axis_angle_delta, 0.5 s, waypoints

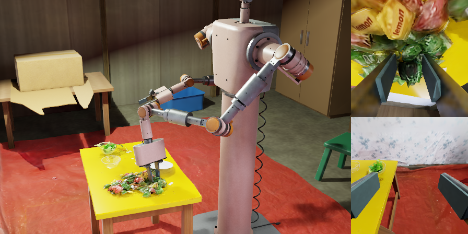R 373 -417 178, 94 -1 -34, -1 -100 -1, 78. L 484 153 33, -8 24 -97, -94 -34 -1, 32. Camera 938 1682 893, -32 -88 -34, -94 34 0

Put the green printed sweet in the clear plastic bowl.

right position: 0.0 -0.3 -0.1
left position: -0.1 0.0 0.0; rotation: -0.14 -0.97 -0.21 0.3; gripper: 2.1
